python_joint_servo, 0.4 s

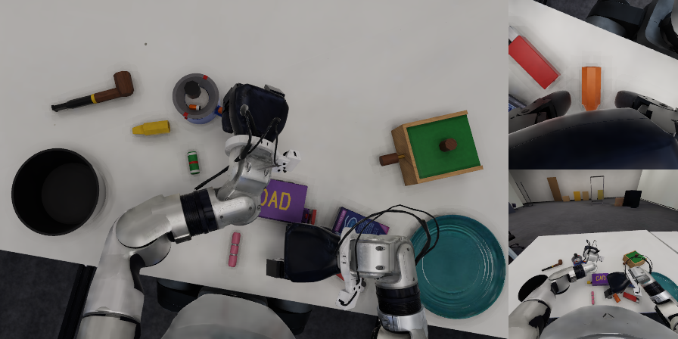R joints -14 -34 25 3 -16 -77 61, 171 -78 40, -20 -9 -98, -41 91 0, 44, tips -21 54 120, -23 113 120, -53 46 56. L joints -47 13 -67 19 59 59 -40, 380 55 66, 5 21 -98, 97 -25 -1, 35, tips 9 63 124, 15 114 123, 51 52 62. Camera 234 20 751, 10 2 -99, 22 -98 0
right.servo_j([-0.242, -0.601, 0.432, 0.050, -0.273, -1.336, 1.059])
right.gripper.move(0.044)
right.move_thumb(-0.021, 0.054, 0.120)
right.move_index(-0.023, 0.113, 0.120)
right.move_middle(-0.053, 0.046, 0.056)
left.servo_j([-0.823, 0.223, -1.171, 0.332, 1.035, 1.029, -0.702])
left.gripper.move(0.035)
left.move_thumb(0.009, 0.063, 0.124)
left.move_index(0.015, 0.114, 0.123)
left.move_middle(0.051, 0.052, 0.062)

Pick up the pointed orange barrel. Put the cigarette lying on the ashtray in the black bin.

right.servo_j([-0.199, -0.550, 0.387, 0.125, -0.352, -1.429, 1.045])
right.gripper.move(0.041)
right.move_index(-0.023, 0.114, 0.120)
left.servo_j([-0.778, 0.192, -1.160, 0.386, 1.026, 1.013, -0.626])
left.gripper.move(0.032)
left.move_index(0.015, 0.115, 0.123)
